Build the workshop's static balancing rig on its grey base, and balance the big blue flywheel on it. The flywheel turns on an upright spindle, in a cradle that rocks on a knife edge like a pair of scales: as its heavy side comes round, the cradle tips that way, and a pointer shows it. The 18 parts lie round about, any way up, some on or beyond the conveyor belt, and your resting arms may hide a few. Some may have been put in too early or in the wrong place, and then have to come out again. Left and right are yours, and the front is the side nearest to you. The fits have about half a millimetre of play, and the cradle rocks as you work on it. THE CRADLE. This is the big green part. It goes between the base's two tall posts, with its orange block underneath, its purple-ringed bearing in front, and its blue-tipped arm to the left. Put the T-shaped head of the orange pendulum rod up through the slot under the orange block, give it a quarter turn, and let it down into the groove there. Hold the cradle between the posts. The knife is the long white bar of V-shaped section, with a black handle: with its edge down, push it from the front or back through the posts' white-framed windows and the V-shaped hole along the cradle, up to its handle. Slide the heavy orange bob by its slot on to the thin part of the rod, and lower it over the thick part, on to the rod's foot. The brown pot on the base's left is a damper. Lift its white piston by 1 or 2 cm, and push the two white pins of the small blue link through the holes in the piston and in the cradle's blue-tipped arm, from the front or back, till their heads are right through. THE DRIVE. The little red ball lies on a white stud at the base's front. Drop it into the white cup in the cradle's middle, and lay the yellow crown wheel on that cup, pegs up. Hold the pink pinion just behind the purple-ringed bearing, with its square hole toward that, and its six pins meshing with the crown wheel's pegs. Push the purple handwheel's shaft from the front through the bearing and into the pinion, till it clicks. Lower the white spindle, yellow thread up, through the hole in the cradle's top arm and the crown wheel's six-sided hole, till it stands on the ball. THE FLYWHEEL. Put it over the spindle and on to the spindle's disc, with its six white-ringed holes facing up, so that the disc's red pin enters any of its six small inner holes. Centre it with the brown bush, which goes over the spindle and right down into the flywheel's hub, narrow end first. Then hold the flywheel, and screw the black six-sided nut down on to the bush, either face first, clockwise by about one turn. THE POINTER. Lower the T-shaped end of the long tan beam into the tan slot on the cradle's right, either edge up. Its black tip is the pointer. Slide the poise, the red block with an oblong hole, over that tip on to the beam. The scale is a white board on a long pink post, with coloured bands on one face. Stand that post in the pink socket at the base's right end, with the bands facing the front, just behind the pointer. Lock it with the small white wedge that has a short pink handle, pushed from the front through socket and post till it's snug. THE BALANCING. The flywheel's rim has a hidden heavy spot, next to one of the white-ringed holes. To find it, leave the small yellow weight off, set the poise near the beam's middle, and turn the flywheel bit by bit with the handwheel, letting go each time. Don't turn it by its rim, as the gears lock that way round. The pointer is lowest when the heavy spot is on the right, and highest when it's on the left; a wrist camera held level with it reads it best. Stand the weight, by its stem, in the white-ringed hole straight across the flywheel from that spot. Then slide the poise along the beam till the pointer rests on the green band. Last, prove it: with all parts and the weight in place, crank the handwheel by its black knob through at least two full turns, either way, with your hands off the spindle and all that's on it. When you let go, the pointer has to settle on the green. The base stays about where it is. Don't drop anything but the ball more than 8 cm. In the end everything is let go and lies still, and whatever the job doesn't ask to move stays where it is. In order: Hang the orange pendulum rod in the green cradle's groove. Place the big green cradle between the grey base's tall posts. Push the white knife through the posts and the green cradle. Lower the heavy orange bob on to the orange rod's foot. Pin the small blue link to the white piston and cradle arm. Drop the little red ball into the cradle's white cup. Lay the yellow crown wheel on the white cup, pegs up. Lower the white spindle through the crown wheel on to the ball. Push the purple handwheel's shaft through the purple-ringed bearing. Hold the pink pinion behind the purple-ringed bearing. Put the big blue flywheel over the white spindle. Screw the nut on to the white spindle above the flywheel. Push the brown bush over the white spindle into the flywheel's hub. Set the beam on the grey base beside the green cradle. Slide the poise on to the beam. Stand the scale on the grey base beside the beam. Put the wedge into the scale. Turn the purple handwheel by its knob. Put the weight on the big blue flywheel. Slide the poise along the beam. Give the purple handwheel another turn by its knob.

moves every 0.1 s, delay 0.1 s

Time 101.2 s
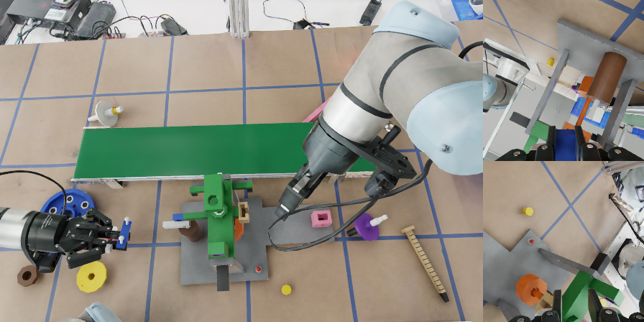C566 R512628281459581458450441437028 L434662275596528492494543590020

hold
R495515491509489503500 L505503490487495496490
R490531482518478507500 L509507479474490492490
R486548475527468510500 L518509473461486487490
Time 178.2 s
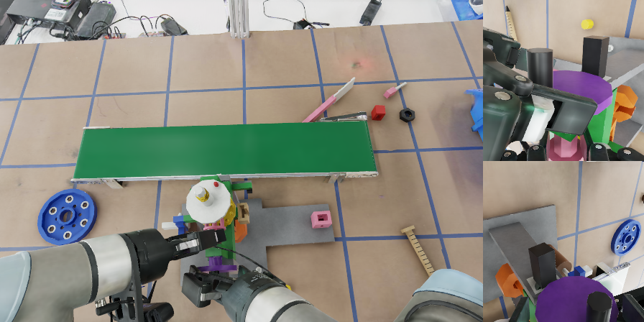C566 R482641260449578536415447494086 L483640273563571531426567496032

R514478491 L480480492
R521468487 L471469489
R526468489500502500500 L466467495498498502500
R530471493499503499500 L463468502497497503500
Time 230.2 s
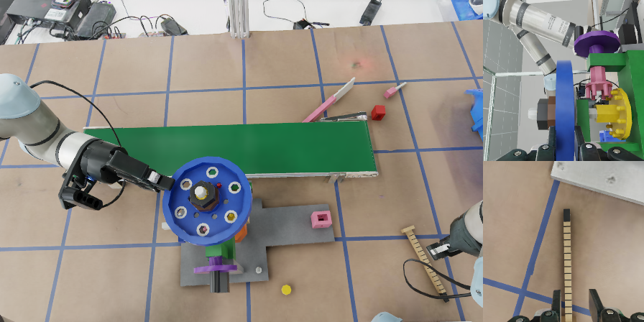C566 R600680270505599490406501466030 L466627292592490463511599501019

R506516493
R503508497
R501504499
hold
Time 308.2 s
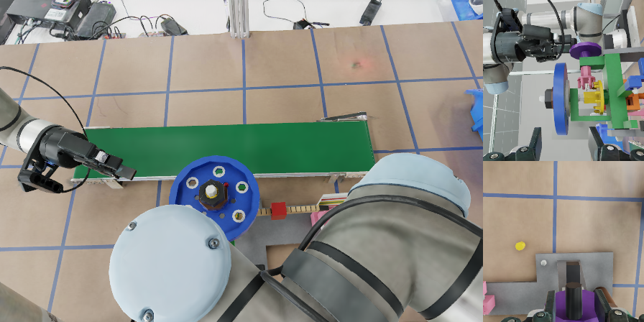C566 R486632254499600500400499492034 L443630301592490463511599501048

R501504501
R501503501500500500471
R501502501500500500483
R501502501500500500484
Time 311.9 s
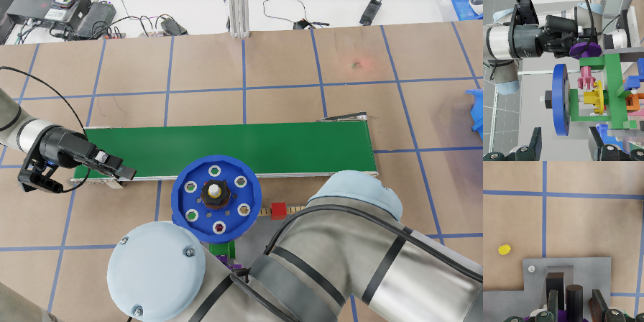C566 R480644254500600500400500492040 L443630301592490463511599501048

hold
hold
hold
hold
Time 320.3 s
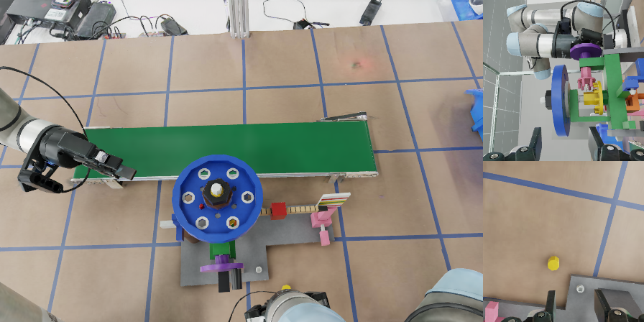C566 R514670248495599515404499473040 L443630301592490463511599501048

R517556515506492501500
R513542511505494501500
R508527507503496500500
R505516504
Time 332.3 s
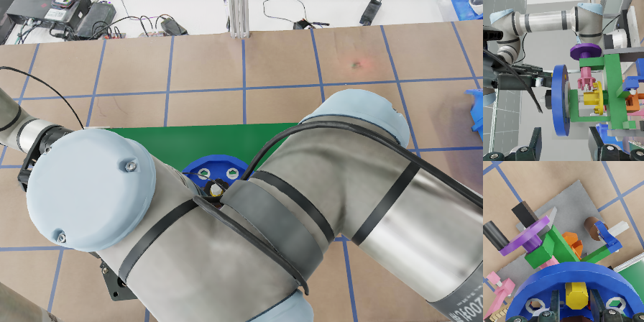C566 R480623278506598517412496548033 L443630301592490463511599501048

hold
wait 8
R500494499
R499487499
R499476498500500500513
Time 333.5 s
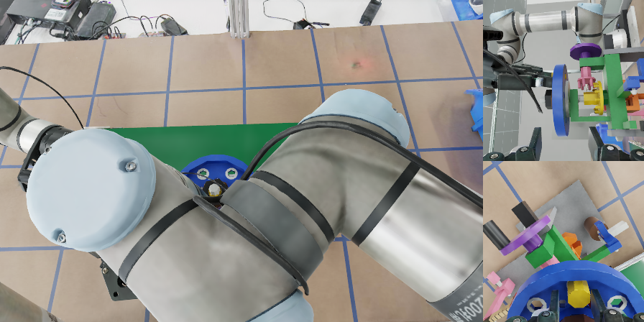C566 R480622278506598517412496548033 L443630301592490463511599501048

R499467496500500500513
R505468493499504502513
R511471491498507504513
R525476486495514507500
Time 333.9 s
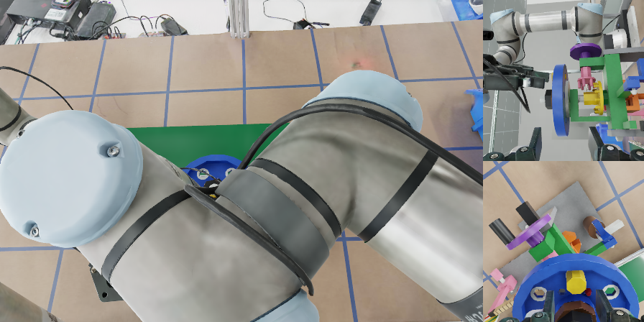C566 R480616277505598517413496549046 L443630301592490463511599501048

R537480482493520510500
R548487485491524513500
R554493489490527514500
R561502500489530515500
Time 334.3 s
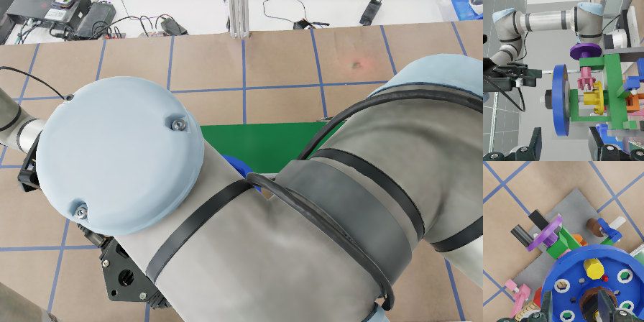C566 R491611273498600510425492566046 L443630301592490463511599501048

R567509509488532516500
R566517517488533517500
R564523521488533517500
R554533524488532517500
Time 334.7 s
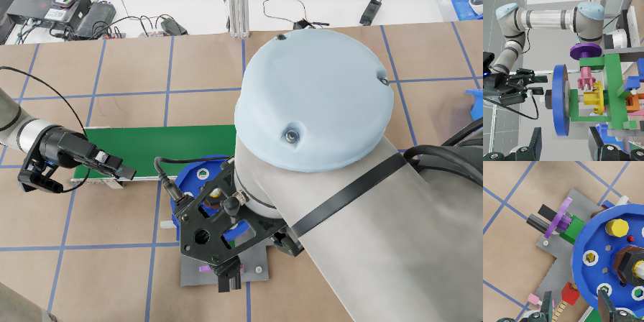C566 R505614276487599502444491582046 L443630301592490463511599501048

R544540526488532516500
R532553529488532517500
R523563531488533517500
R514566529489530515500
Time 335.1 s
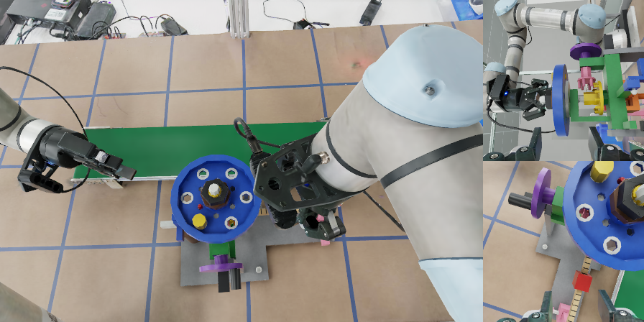C566 R515624283474596497469494595046 L443630301592490463511599501048

R507565526491527513500
R501556518493519509500
R497546511495512506500
R495536506497507504500
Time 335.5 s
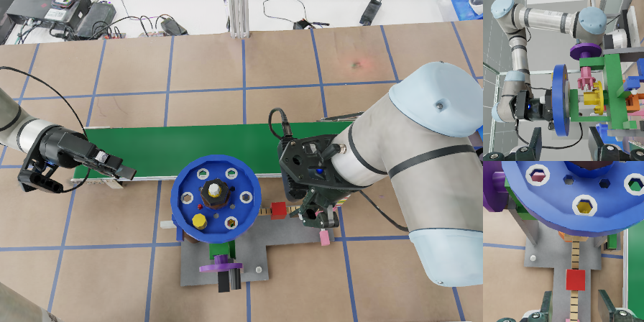C566 R516639289464593497489499599046 L443630301592490463511599501048

R493528502499504502500
R495519501
R496512500
R497507499
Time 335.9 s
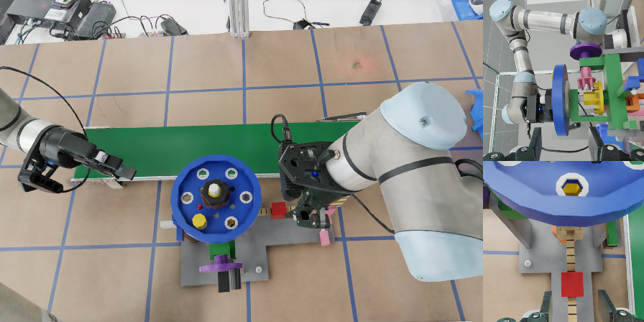C566 R515645290462592498492500600046 L443630301592490463511599501048

R498504499
R499502499
hold
hold
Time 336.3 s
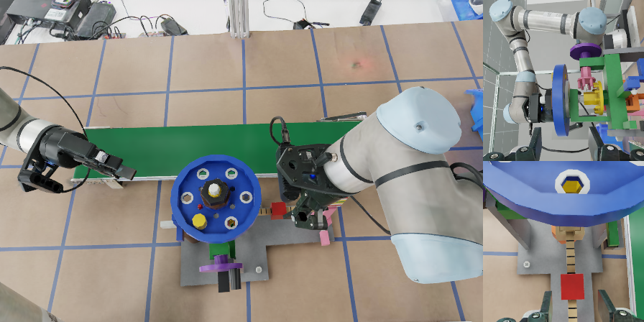C566 R514646290462592498493499600046 L443630301592490463511599501048

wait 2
R498504500
R497508500
R495514500
R493518499
R492522499500500501500
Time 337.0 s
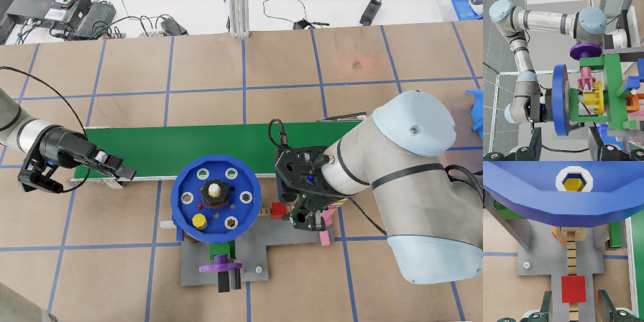C566 R513649289462592498493500600046 L443630301592490463511599501048

R491524499
R492522499
R493519500
R495513500
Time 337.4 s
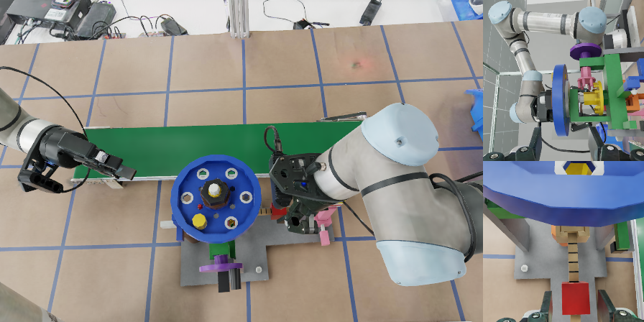C566 R511654289461592497493500600046 L443630301592490463511599501048

R497508500
R498504500500500501460
R499502500500500501460
R500500500500500501460
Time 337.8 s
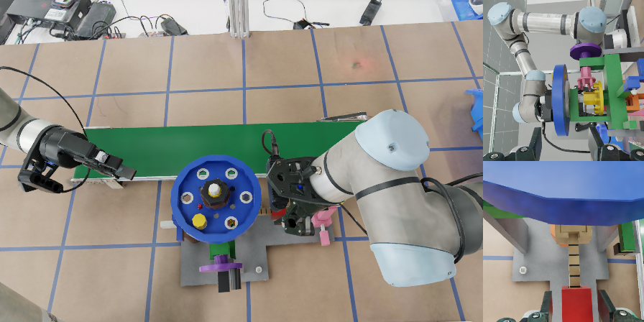C566 R511656289461592497493500600046 L443630301592490463511599501048

R500500501
R501499501500500500465
R501499501500500500472
R501499501500500499472
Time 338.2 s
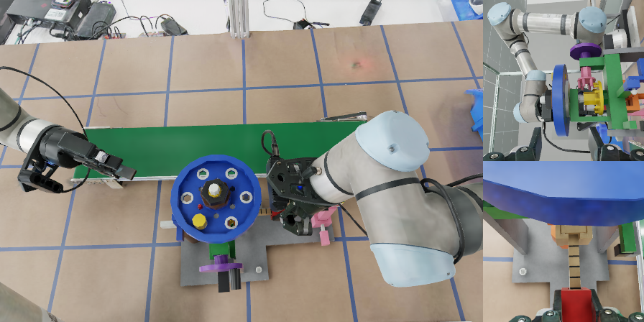C566 R510656289460592497492500600027 L443630301592490463511599501048

R501499500500500499472
hold
hold
hold
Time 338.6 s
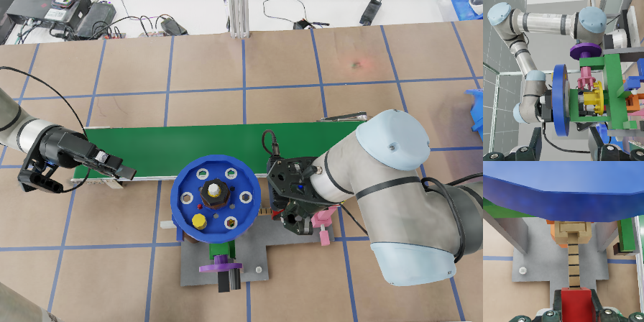C566 R511656289461592497493500600027 L443630301592490463511599501048

hold
R497499500
R494499500
R492498499500500499490
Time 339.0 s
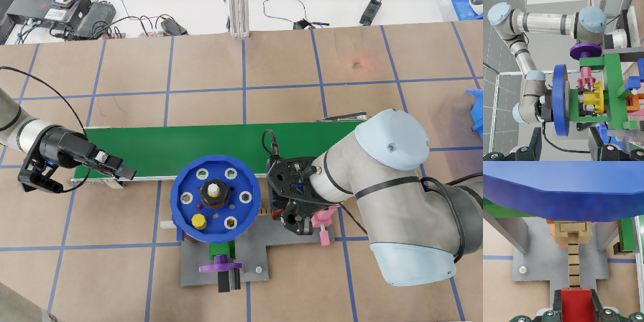C566 R510655289461592497493500600027 L443630301592490463511599501048

R490498500
R489498500500500498490
R489498500
R492499500
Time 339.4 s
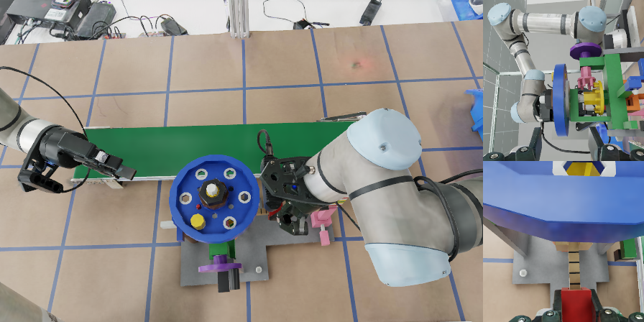C566 R508655289463593497493500600027 L443630301592490463511599501048

R494499500
R497500500500500499521
R498500500500500500521
R499500500500500500521
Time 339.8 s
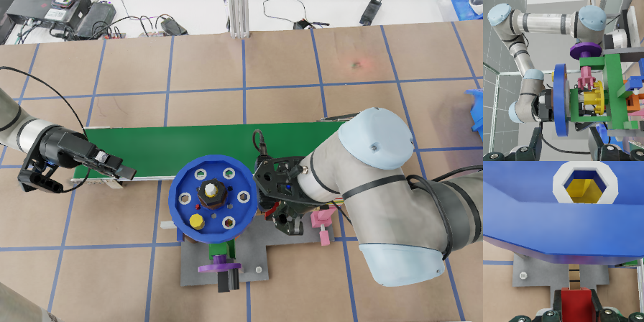C566 R507655289463593497493500600027 L443630301592490463511599501048

R499500500500500500521
R500500500500500500518
hold
hold
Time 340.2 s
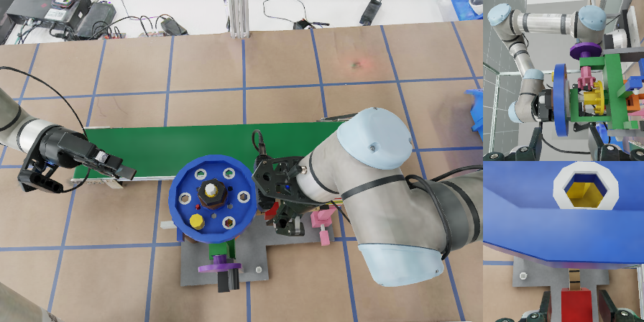C566 R507655289463593497493500600048 L443630301592490463511599501048

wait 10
R502494500
R505488500
R510474500
R514463500501498500500
R516462493502493499500
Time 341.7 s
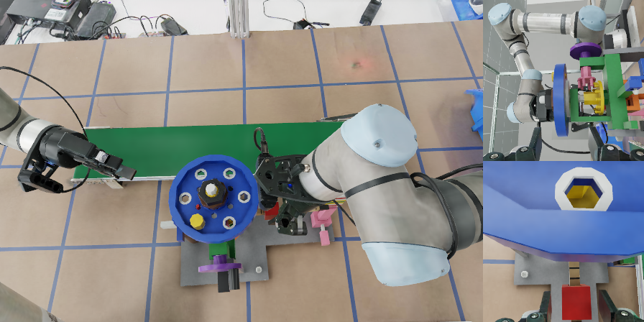C566 R508651289463593497492500600048 L443630301592490463511599501048

R516465486503487498500
R518469471505476496500
R521471459507466494500
R520472449509458492492
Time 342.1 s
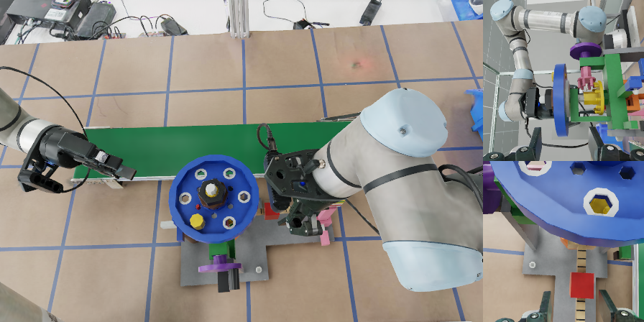C566 R513643284466594495479497598048 L443630301592490463511599501048

R519472443510453491492
R508470443510451491492
R497469445510451491490
R483466446510448491500
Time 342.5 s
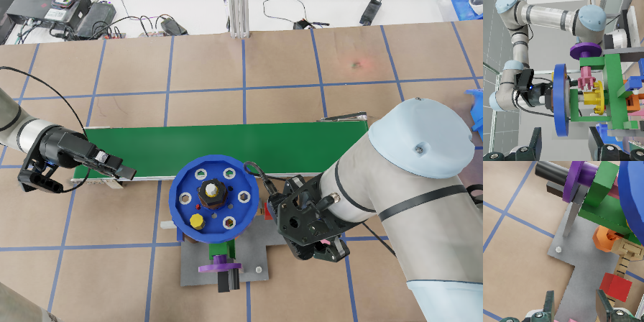C566 R516636271475597492443493582040 L443630301592490463511599501048

R472464445511446491500
R467466450510447491500
R464468456510450491500
R460478469509454492500
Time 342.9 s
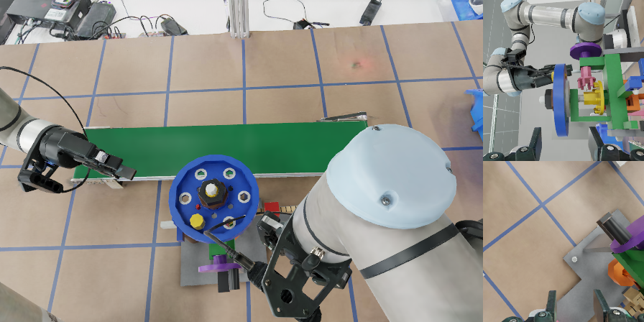C566 R510628259487599492413492549038 L443630301592490463511599501048

R456487480509456492500
R453495490508459493500
R451500497508460493500
R458502501507468494500
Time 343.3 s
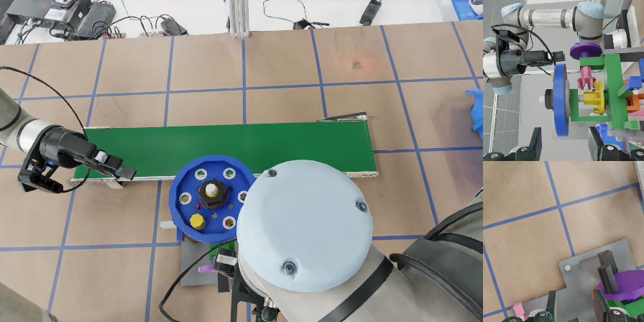C566 R500625254495600495401496515038 L443630301592490463511599501048

R465503502506474495500
R476502502504483497500
R485502501502490498500
R492501500501495499500
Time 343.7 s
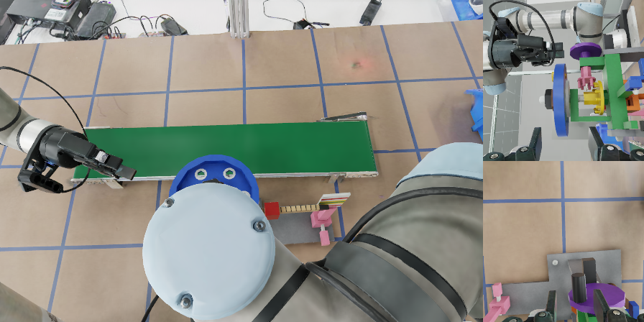C566 R492626254500600499400500494038 L443630301592490463511599501048

R496500500
R497500500
hold
hold
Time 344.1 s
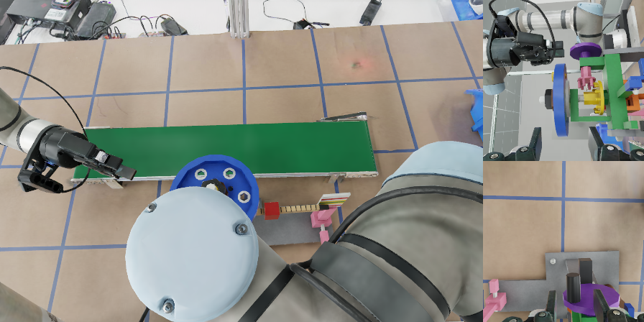C566 R491626254500600499400500493038 L443630301592490463511599501048

hold
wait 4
R501506500
R501511500
R501521500
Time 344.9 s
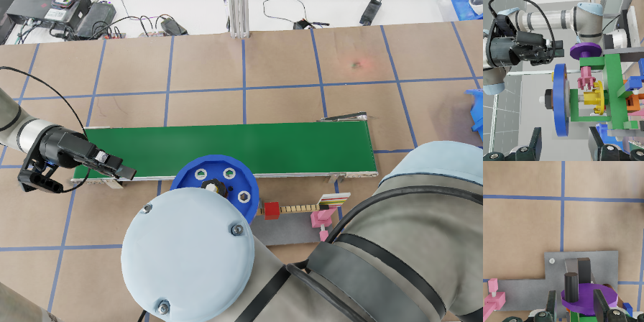C566 R491626254500600500400500493038 L443630301592490463511599501048

R501529500
R501530500
R501528500
R501520500500500500462
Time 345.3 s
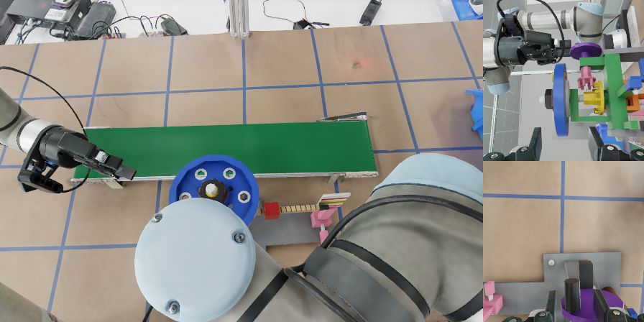C566 R491633254500600500400500493038 L443630301592490463511599501048

R500513500500499500462
R500508500500499500462
R500504500
R501503500500500500473
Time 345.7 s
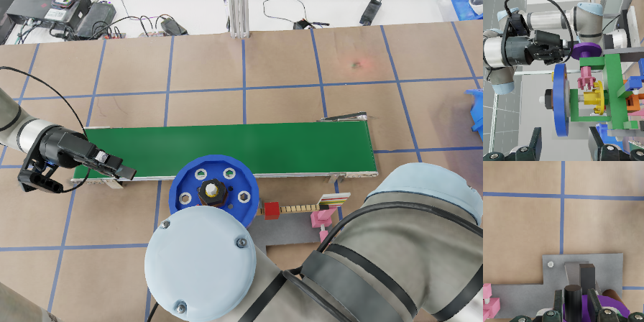C566 R491635254500600500400500492017 L443630301592490463511599501048

R501502500500500500483
R501501500500500500483
R501500500500500500483
hold
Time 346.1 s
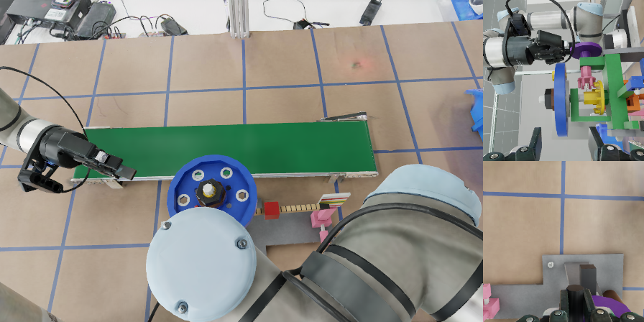C566 R491636254500600500400500492017 L443630301592490463511599501048

hold
hold
hold
R497498500
R494496500
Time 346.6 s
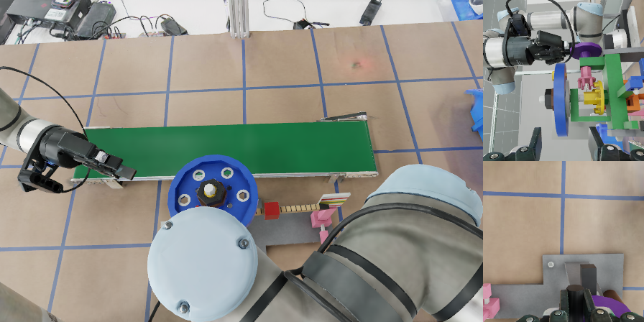C566 R491635254500600500400500492017 L443630301592490463511599501048

R490493499
R487492499
R485491499
R484492499
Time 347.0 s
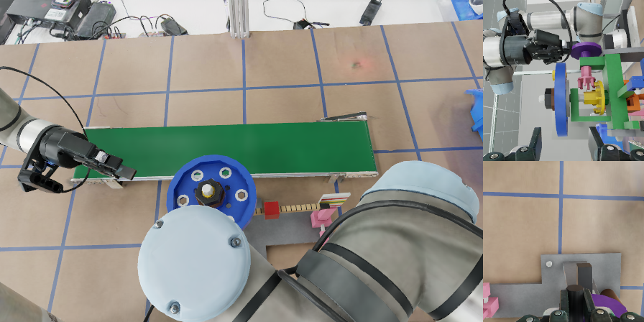C566 R489634254500600500400500492017 L443630301592490463511599501048

R484493499
R483495499
R482497499
R482499499
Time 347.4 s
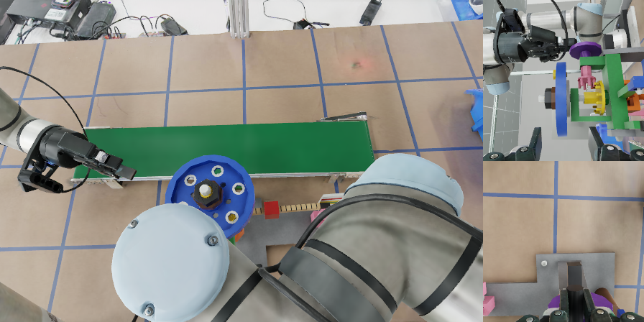C566 R485632254500600500400500492017 L443630301592490463511599501048

R482502499
R482504499
R482506499
R483508499
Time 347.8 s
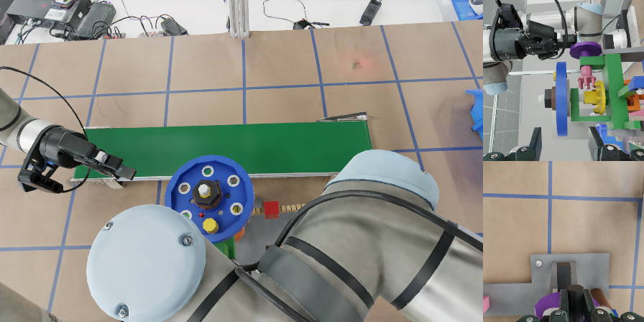C566 R481633254500600500400500492017 L443630301592490463511599501048

R485511499
R486513499
R489515499
R491516499
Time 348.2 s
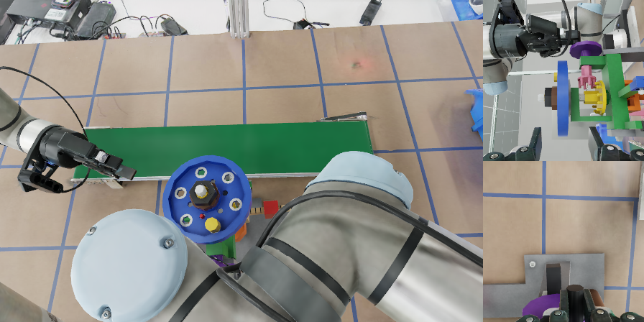C566 R478636253500600500400500492017 L443630301592490463511599501048

R496518499
R499518499
R503518500
R506517500
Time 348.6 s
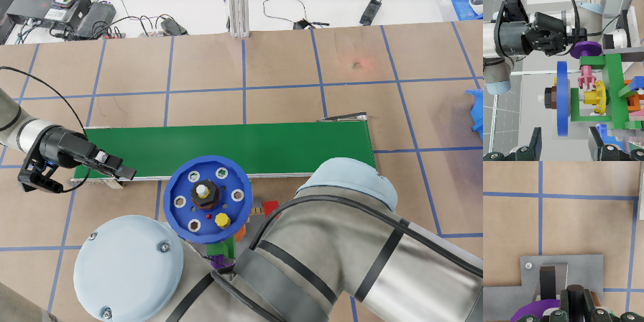C566 R477639253500600500400500492017 L443630301592490463511599501048

R508516500
R510515501
R511513501
R512512501
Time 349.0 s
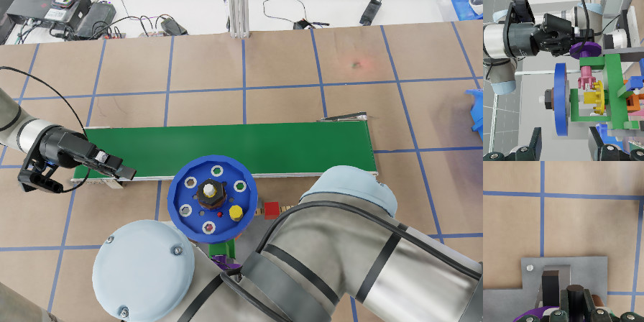C566 R480643253500600500400500492017 L443630301592490463511599501048

R513512501
R514511501
R515509501
R516508501
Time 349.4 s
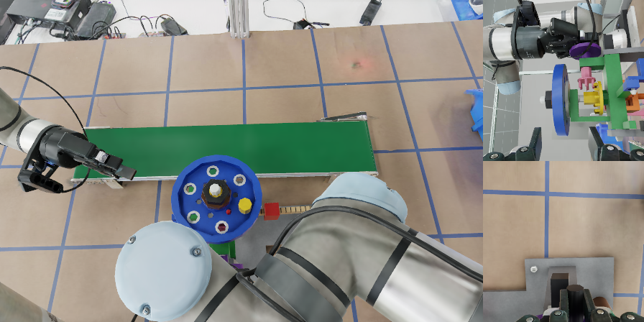C566 R483645254500600500400500492017 L443630301592490463511599501048

R516506501
R517504501
R517502501
R517500501
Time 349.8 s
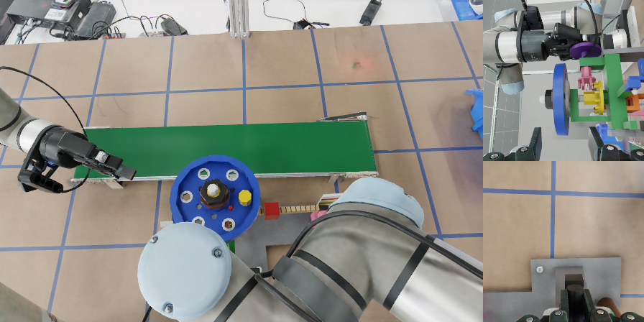C566 R487646254500600500400500492017 L443630301592490463511599501048

R517498500
R516495500
R514493500
R513492500
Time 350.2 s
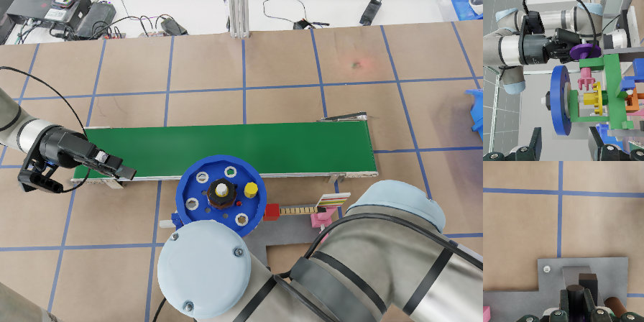C566 R491645254500600500400500492017 L443630301592490463511599501048

R509494500
R506496500
R503498500
hold
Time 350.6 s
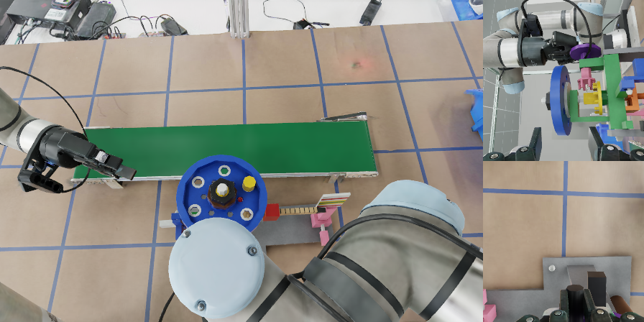C566 R493644255500600500400500492017 L443630301592490463511599501048

hold
R502497500
R504494500
R504490500
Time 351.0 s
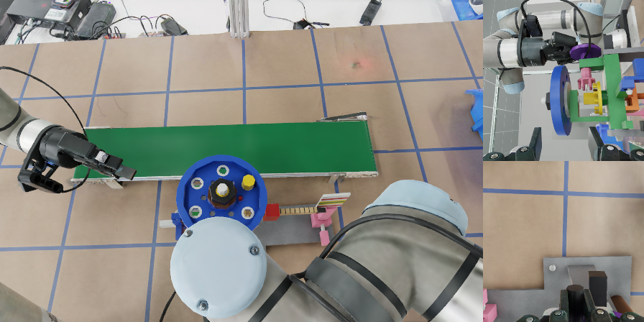C566 R493643255500600500400500492017 L443630301592490463511599501048

R503486500
R501484500
R498483500
R495483500
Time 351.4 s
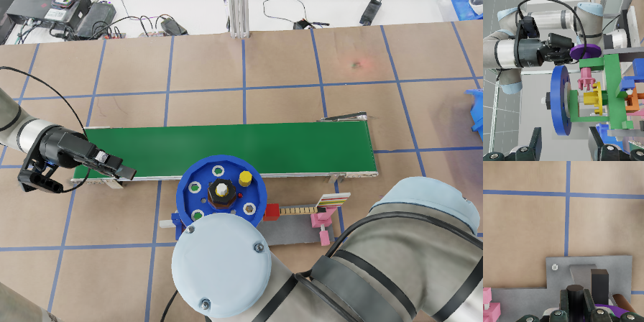C566 R494640255500600500400500492017 L443630301592490463511599501048

R492483500
R490484499
R488485499
R486487499
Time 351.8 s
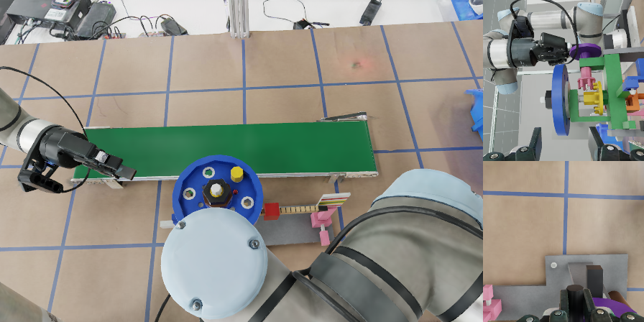C566 R492637254500600500400500492017 L443630301592490463511599501048

R485488499
R484489499
R483490499
R482492499
